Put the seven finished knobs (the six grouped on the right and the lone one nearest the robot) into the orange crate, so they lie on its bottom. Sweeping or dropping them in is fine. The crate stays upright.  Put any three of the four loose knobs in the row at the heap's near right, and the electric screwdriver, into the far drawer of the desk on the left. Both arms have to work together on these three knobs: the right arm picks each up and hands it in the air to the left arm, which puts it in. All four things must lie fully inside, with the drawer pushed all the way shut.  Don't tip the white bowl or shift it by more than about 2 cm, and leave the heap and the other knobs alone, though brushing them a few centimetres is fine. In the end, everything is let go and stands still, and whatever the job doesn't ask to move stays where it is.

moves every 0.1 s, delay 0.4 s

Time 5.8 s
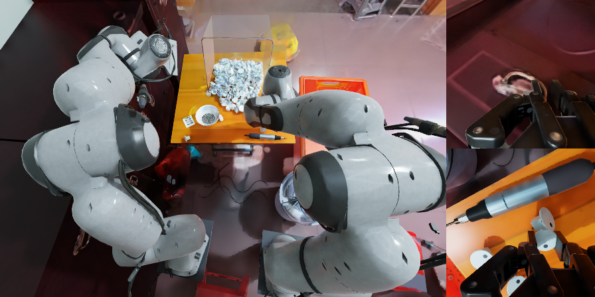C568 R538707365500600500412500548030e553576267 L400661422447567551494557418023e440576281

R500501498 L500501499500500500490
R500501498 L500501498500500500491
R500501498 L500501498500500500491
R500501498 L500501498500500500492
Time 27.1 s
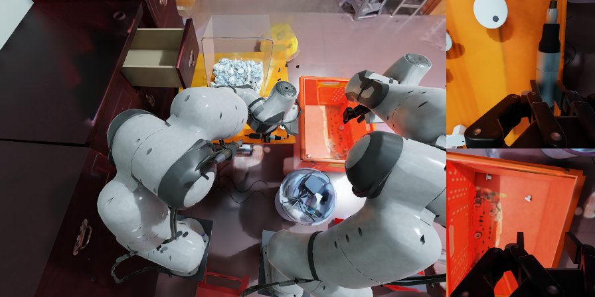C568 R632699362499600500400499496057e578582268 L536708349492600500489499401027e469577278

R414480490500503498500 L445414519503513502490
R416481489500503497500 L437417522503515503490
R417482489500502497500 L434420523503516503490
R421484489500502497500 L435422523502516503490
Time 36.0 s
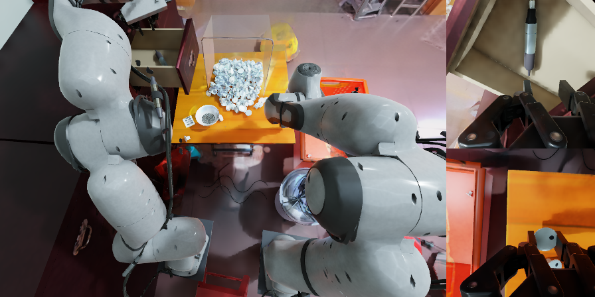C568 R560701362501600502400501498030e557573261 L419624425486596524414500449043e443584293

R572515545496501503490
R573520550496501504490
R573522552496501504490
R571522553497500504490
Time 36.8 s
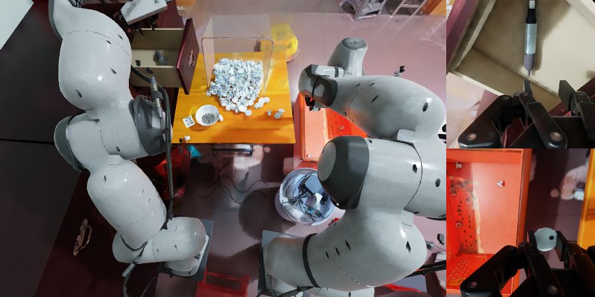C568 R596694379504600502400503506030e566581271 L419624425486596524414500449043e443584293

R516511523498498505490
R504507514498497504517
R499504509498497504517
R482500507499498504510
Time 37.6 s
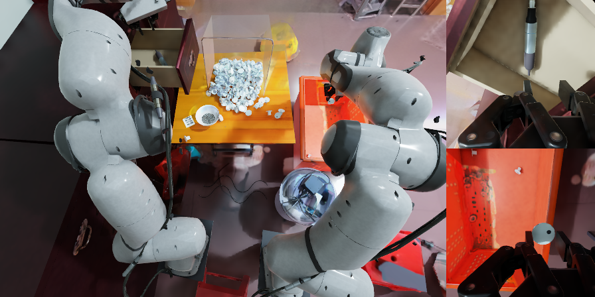C568 R618699393503600501400503509040e576596285 L419623426486596524414500449043e443584293

R410485498499504501500
R410483496499504501500
R412483494499504501500
R414484494499504500500
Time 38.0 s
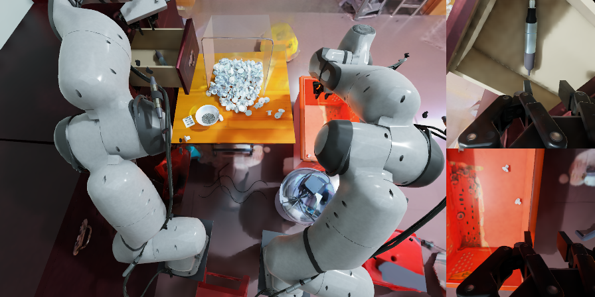C568 R603699397501600501400501507040e571596286 L419623426486596524414500449043e443584293

R415485494499505500500
R418487494498505500500
R421488494498504499500
R435496494498504499500
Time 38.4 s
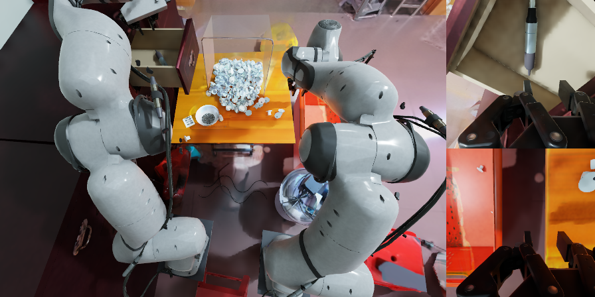C568 R574694399500600501400500509040e562592285 L419624426486596524414500449043e443584293

R448504496498503499500
R470515497498503499500
R486525498498502498500
R497532499
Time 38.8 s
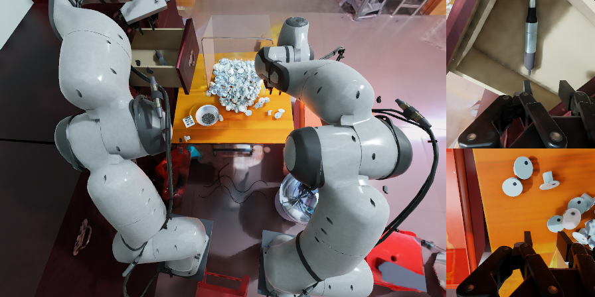C568 R547691399499600501401499512040e554590284 L419624426486596524414500449043e443584293

R501535501
R502531503
R501526504
R501517504
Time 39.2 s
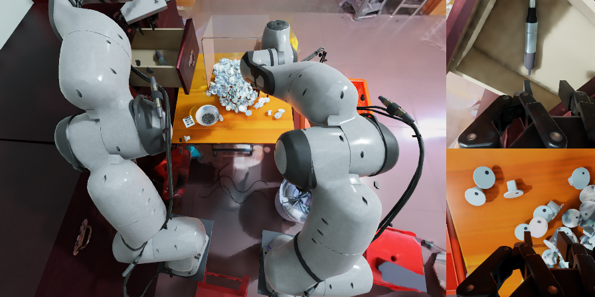C568 R536694397499600499401499514040e550591284 L419624426486596524414500449043e443584293

R502510504
R502505504
R502503504
R502503504
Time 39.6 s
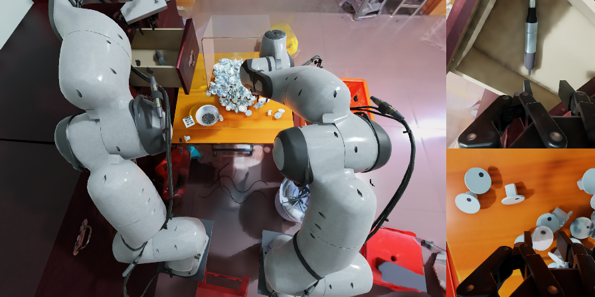C568 R536702397499600498401499514040e550593287 L419624426486596524414500449043e443584293

R502503503
R501503502
R500503501
R500503501
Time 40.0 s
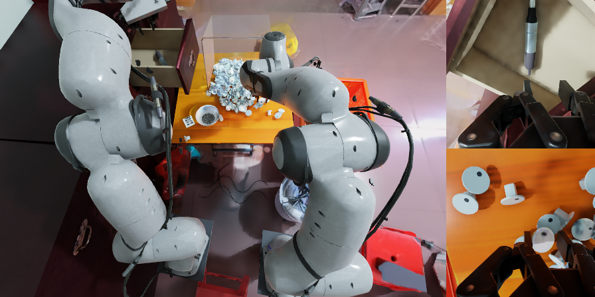C568 R536703397499600498401500514040e550594287 L419624426486596524414500449043e443584293

hold
hold
hold
hold
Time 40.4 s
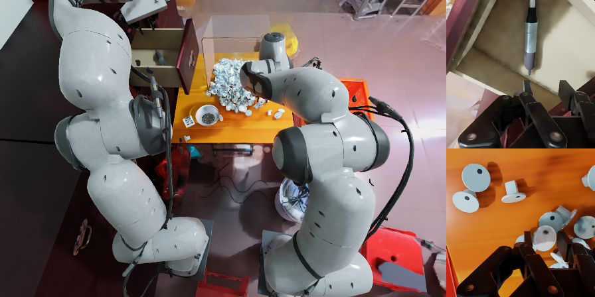C568 R537704398500600499401500515040e550594288 L419624426486596524414500449043e443584293

hold
R499502501
R498505501
R498505501
R498505501
R498505501
R499505501
R499505501500500501460
R499505501500500501460
R499505501500500501463
R500505499500500501470
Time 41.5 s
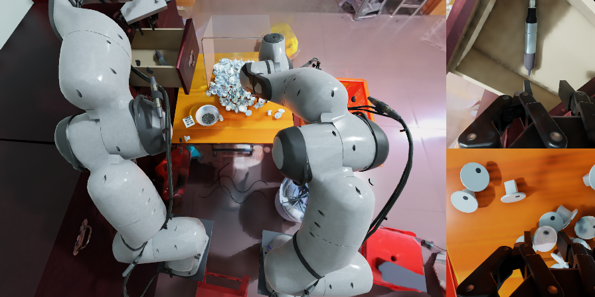C568 R537705398500600500401501515040e550594288 L419624426486596524414500449043e443584293

R500505499500500501470
R500505499500500501470
R500505498
R500505498
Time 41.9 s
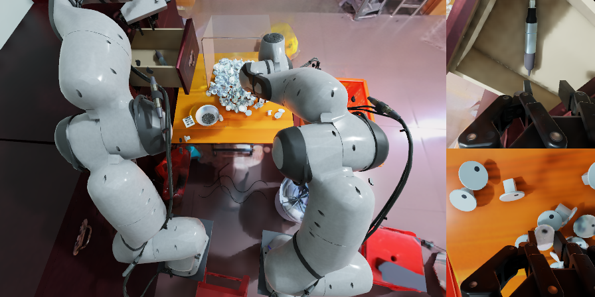C568 R536704398500600500401500515029e549594288 L419624426486596524414500449043e443584293

R500505498
R500505498
R500505498
R500505498
R500505498
R500505498
R500505498
R500505498
R500505497
R500505497
R500499497 L509500492502506499500
R500493497 L518501485505512499500
R500480496 L532501472510521499500
R499467495 L541502460513527498500
R492449489498502504490 L548504446515532498500
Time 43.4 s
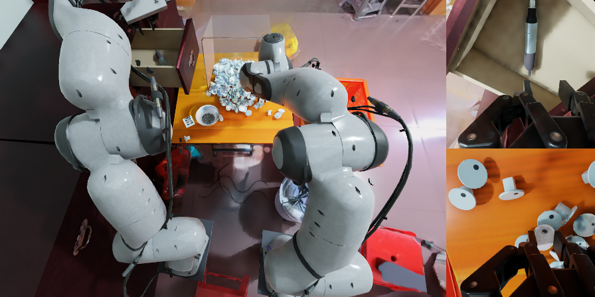C568 R536704399500600501401500515029e549594288 L419624426486596524413500450043e443583292

R487435483497503507490 L550507437516534498500
R475426473494505514490 L550509432517535499500
R466423465493507520490 L549512431517534499500
R459425460492508524490 L548512432518534500500
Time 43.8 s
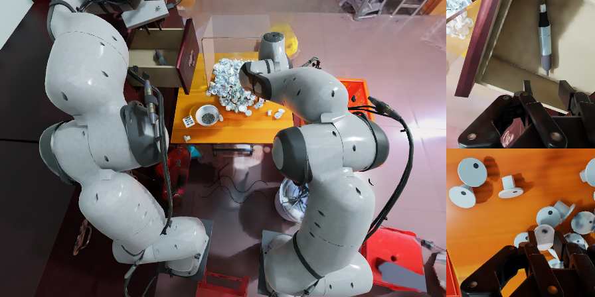C568 R536702399500600502401500515029e550593287 L428623424495594534405506470043e444577282

R455427457492508526490 L548512434518533500500
R453430453492507528490 L548513437519533500500
R451431451492507528490 L547514439519533499500
R452432451493507528490 L544519441519533499494
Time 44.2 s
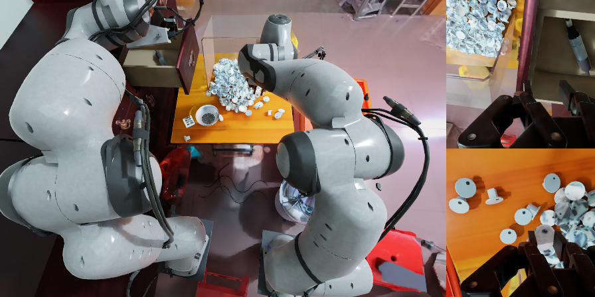C568 R529687396491600500402491519029e550588282 L443622412512588546401512504043e447568263

R454433452493506527490 L541524444518533499494
R460440455494505524490 L539532446518533499500
R466447459495504521490 L539537448518533499500
R478463468496502514490 L539540450517533499500
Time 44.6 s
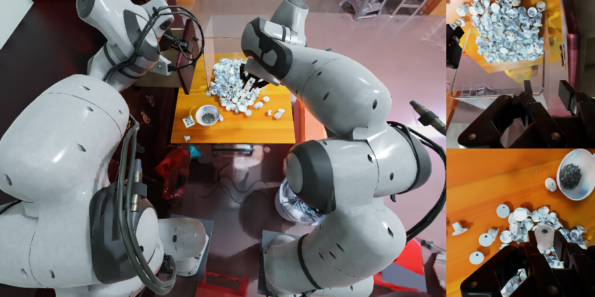C568 R513666387462592496412465532029e552581273 L462624395536578552412510546042e449565244

R488476475497501508490 L539540450516533498500
R494484481498499505490 L534535455514529498500
R496487484498499504490 L529530460512525498500
R497487486498499504490 L517521471507516499500
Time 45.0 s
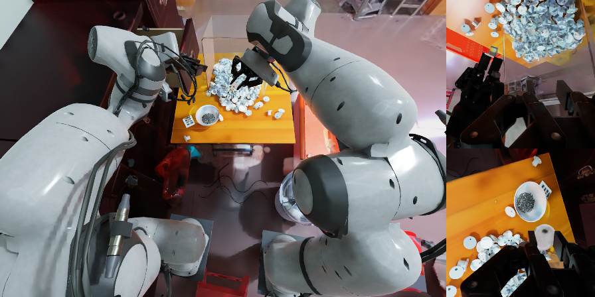C568 R501651379442581495424448540029e553575265 L476631382556567548435500576036e446565235

R498487487499499504490 L509513480504508499500
R499488488499499503490 L503507487501503499500
R500491491 L501505489
R500495495 L500505490
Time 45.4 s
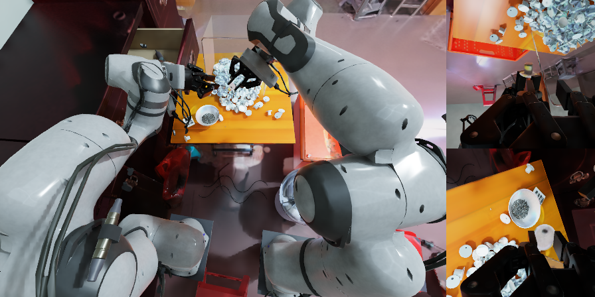C568 R500649376440580495426447541029e552574262 L486640372570560538460489591036e444565234

R499499498 L499506490
R499502500 L499505491
R500503501 L499504494
R500502502 L499502497
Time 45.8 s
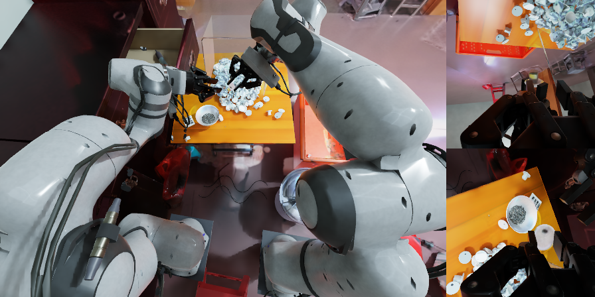C568 R499646373438578494428445542029e553573260 L488641370572559536465486593036e443565234

R500501503
R500501503
R500501503 L499501502
R500501503 L499501503
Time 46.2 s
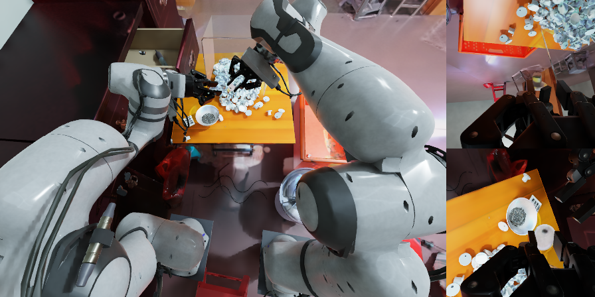C568 R499646372437578493427445541029e553573260 L488642368573558535465487593036e442566233

R500501503 L499501503
R500501503 L499501503
R500501503 L499501502
R500500503 L500501502
R500500503
R500500503
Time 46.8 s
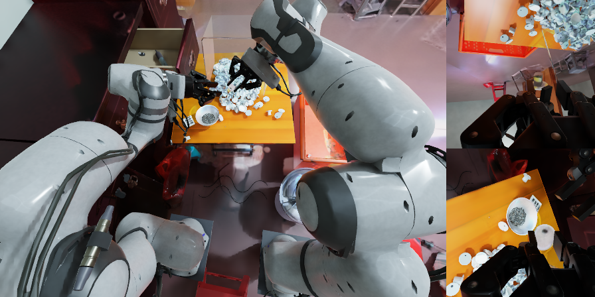C568 R499646372437578493427445541029e553573260 L488642367573558536465487593036e442566232

R500499503
R500499503
R500499502
hold
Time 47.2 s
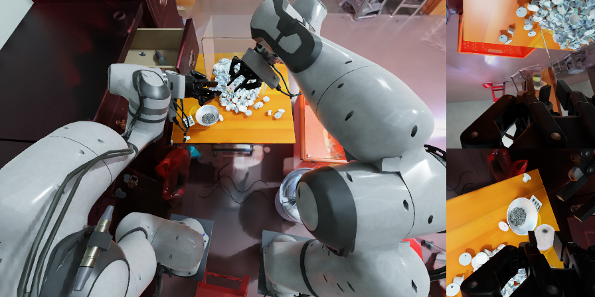C568 R499646373437578493427445541029e553573260 L488642367573558536465487593036e442566232

hold
hold
hold
hold
hold
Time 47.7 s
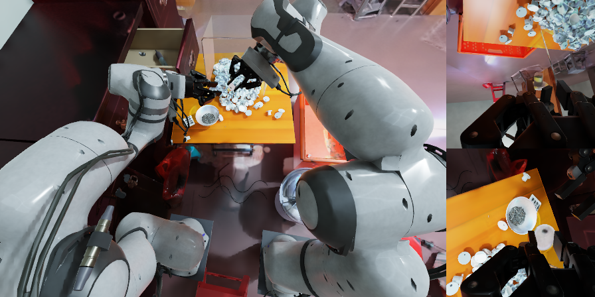C568 R499646373437578493427445541029e553573260 L488643367573559536465487593036e442566232

hold
L504503503
L508506505
L514511508
L520514511
L523516513
L524517514
L521516514
L518513513
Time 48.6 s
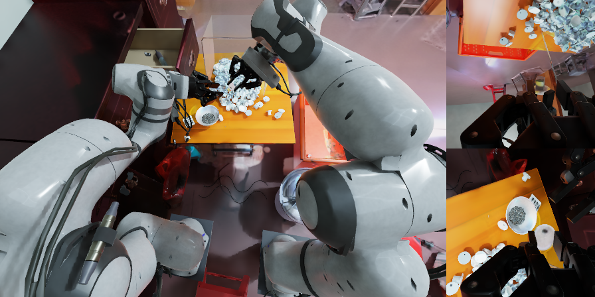C568 R499646373437578493427445541029e553573260 L490645368572560535465487593036e442565234

L511508510
L506503508
L502499506
L501497504
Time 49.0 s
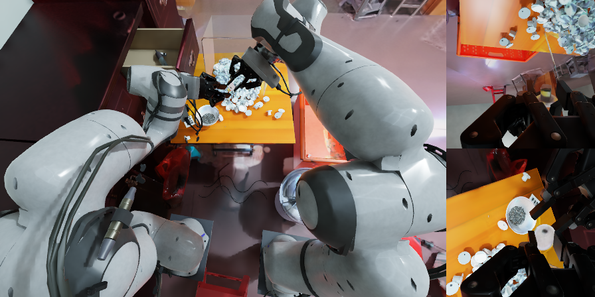C568 R499646373437578493427445541029e553573260 L497650371572560535465488593036e444565240

L501497503502499498464
L501497502502499498464
L500498502502500499467
L500499500501500499477
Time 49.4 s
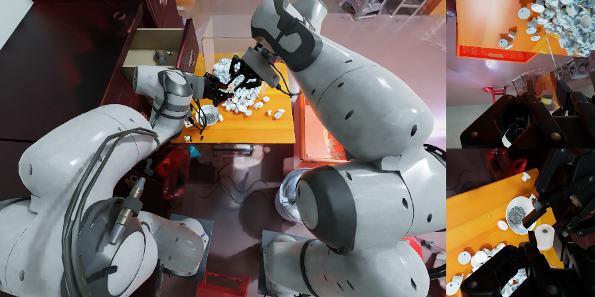C568 R499646373437578493427445541029e553573260 L499652372572561534465488593036e445565243

L500500500501500500484
L500500500500500500484
L499500500500500500484
hold
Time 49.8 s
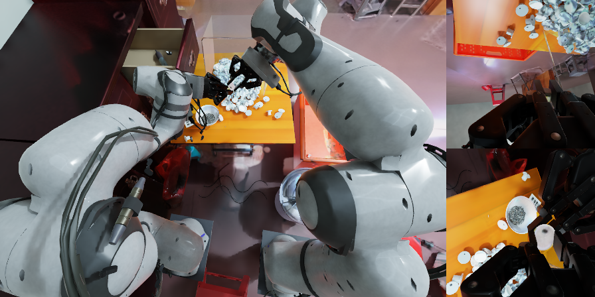C568 R499646373437578494427445541029e553573260 L499651373572559536464487593017e446565243

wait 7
R499500499500500500518
R499500499500500500518
R499500499500500500518
R500500499500500500512
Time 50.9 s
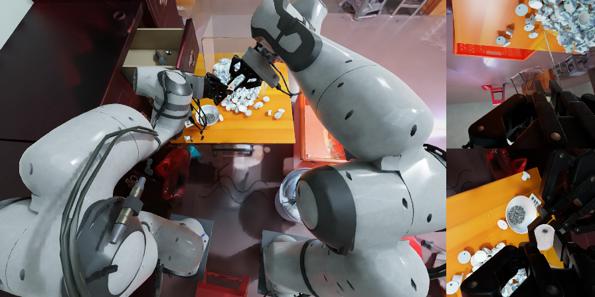C568 R499646374437578494427445541029e553573260 L499651373572559536464487593016e446565243

R502500500
R503500501
R503500501
R503500501
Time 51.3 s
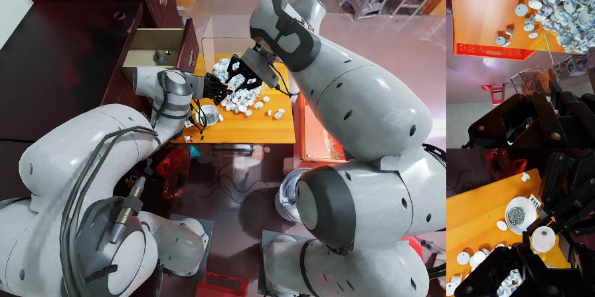C568 R498646373437578493427445541046e552573260 L499651373572559536464487593016e446565243

hold
hold
hold
hold
